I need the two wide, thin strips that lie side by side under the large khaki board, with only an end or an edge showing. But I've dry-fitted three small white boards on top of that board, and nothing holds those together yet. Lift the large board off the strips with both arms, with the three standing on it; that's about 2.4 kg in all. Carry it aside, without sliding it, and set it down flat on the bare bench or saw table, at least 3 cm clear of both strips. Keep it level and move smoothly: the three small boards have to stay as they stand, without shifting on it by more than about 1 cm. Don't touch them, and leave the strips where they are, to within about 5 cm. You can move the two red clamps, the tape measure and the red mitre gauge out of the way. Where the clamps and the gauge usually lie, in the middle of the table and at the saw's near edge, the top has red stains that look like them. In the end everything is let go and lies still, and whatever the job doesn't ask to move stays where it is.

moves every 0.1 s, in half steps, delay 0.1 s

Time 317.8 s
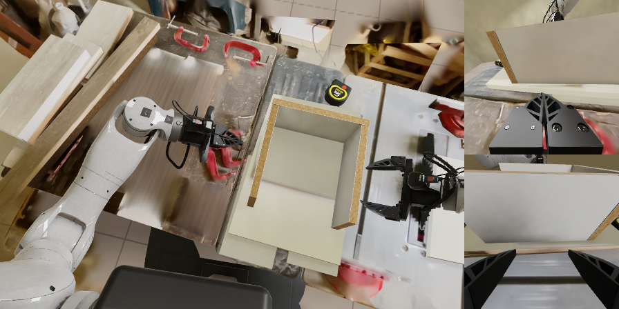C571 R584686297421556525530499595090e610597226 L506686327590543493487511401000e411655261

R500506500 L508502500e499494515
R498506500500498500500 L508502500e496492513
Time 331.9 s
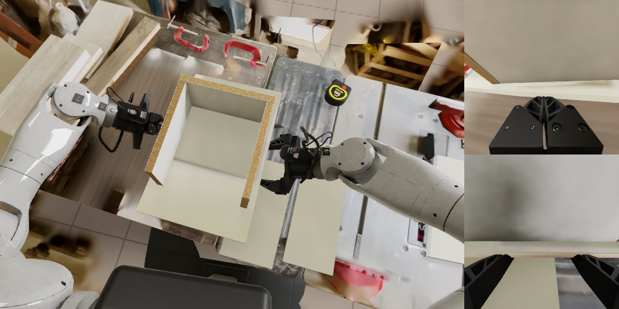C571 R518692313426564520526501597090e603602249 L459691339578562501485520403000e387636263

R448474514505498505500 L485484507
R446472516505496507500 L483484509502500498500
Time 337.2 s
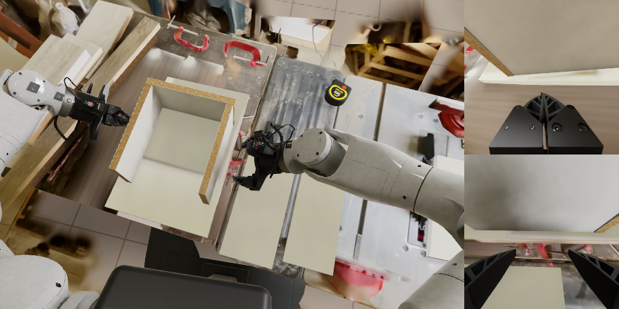C571 R505694315435574518526500597090e597602259 L428694346570572502480522405000e382622269

R557422481 L461406511501498506500e472450493
R561394488 L464376513505498505500e465438486
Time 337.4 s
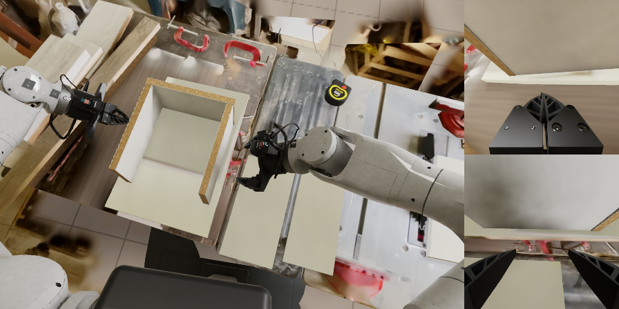C571 R509689313435574516525501597090e599600256 L427689346569572501480521404000e380620269

R549390489 L470378504
R526430495 L482426501
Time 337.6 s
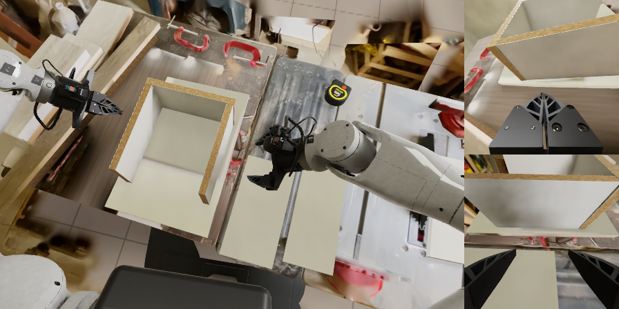C571 R514679312436575516525501597090e603595249 L424677347568573502480522404000e377615268

R508476500 L487472507
R501498496 L492498502
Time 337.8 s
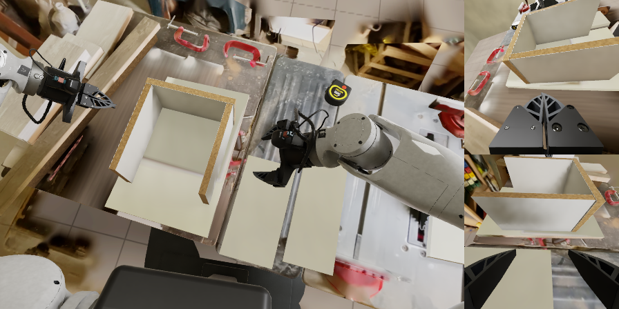C571 R517673312435574518526499597090e605593245 L423670347568573503480523405000e376612267

L492500502
L491500504
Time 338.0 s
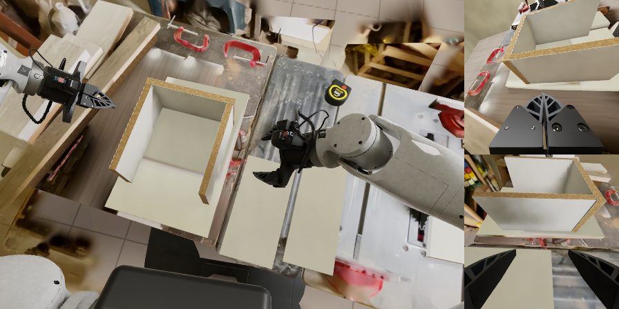C571 R517673312435574517526500597090e605593245 L423670347568573503479523405000e376612267

L491500504
L492500502
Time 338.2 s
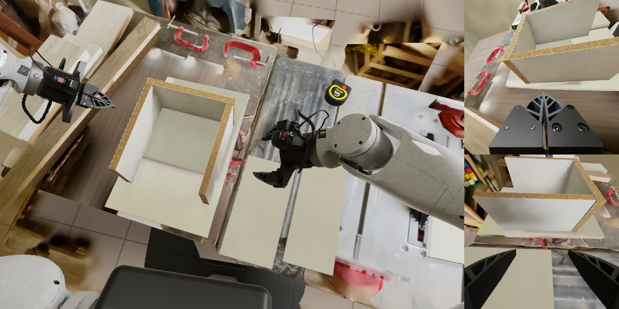C571 R517672311435574517526500597090e605593245 L423670347568573503480523405000e376612267

L496500501
hold
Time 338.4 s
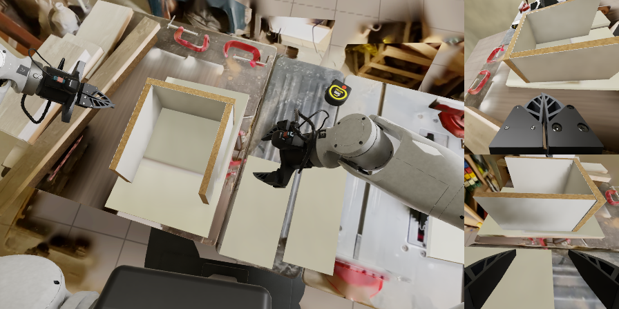C571 R517672311435574517526500597090e605593245 L423670347568574503480522405000e376612267

hold
hold
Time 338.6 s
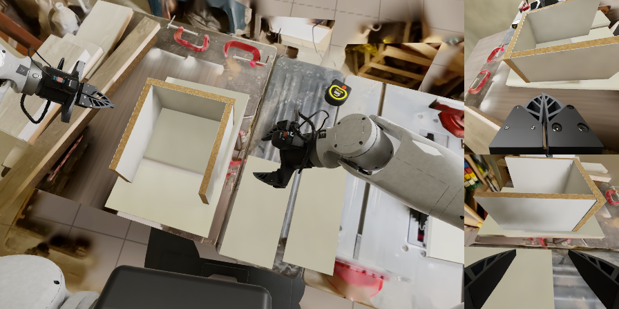C571 R517672311435574517525500597090e605593245 L422670347568574503480523405000e376612267

L500500500500500500540
L500500500500500500540
L500500500500500500540
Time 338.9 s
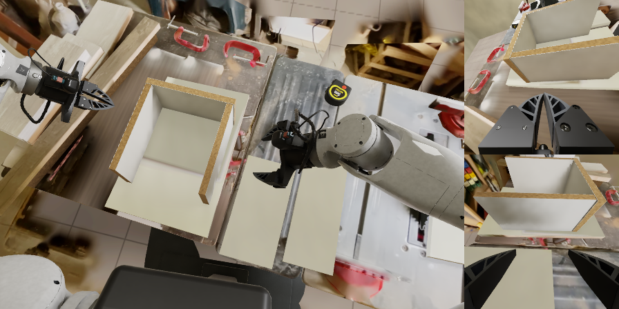C571 R517672311435574517525500597090e605593245 L422670347568574503480523405020e376612267

L500500500500500500540
L500500500500500500540
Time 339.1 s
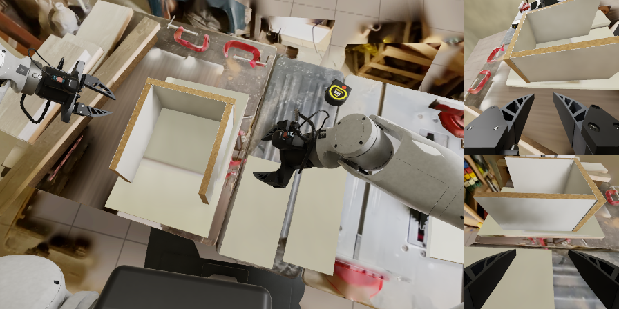C571 R517672311435574517525500597090e605593245 L422670347568574503480523405058e376612267

L500500500500500500532
L500500500500500500515
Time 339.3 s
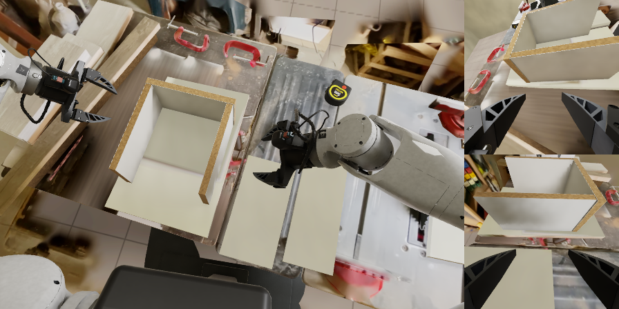C571 R517672311435574517525500597090e605593245 L422670347568574503480523405085e376612267

L500500500500500500505
hold
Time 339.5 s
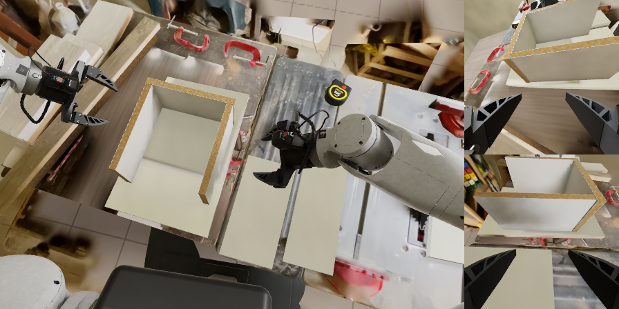C571 R517672311435574517525500597090e605593245 L422670347568574503480523405089e376612267

hold
hold
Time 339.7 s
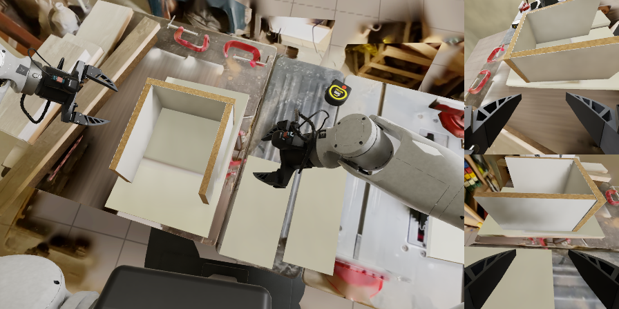C571 R517672311435574517525500597090e605593245 L422670347568574503480523405089e376612267

hold
hold
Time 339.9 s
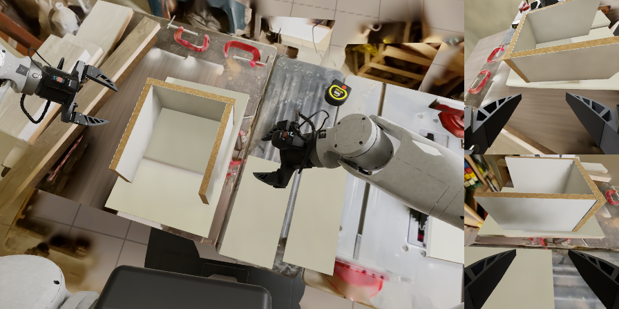C571 R517672311435574517525500597090e605593245 L422670347568574503480523405089e376612267

hold
hold
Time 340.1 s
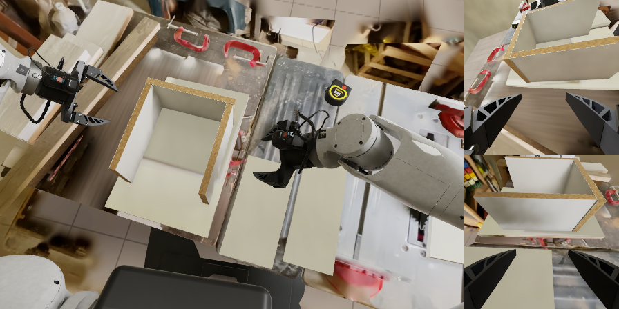C571 R517672311435574517525500597090e605593245 L422670347568574503480523405089e376612267

hold
hold
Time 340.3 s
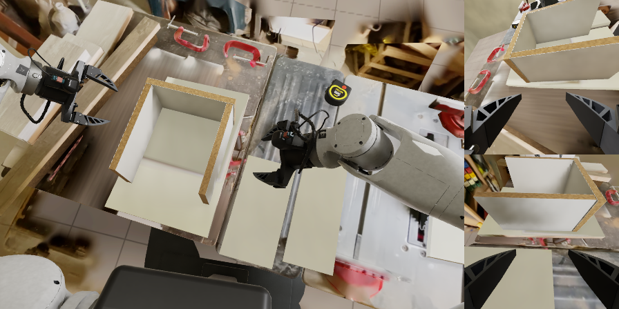C571 R517672311435574517525500597090e605593245 L422670347568574503480523405089e376612267

hold
hold
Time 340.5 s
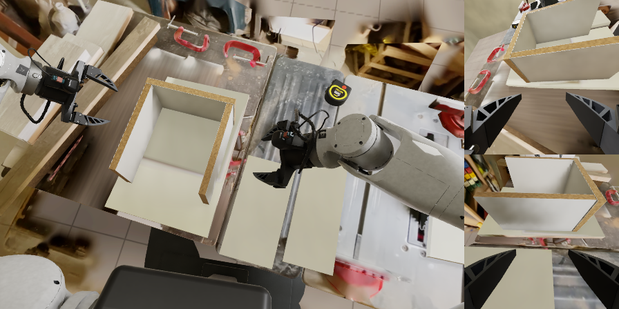C571 R517672311435574517525500597090e605593245 L422670347568574503480523405089e376612267

hold
hold
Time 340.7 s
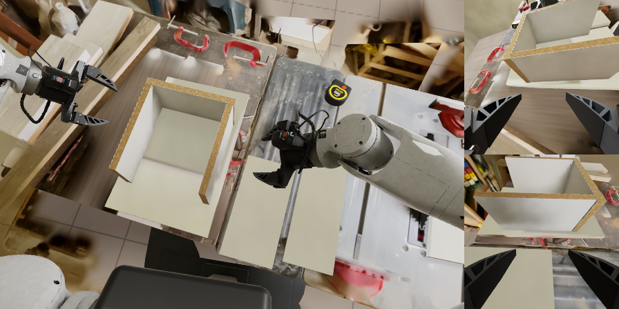C571 R517672311435574517525500597090e605593245 L422670347568574503480523405089e376612267

done
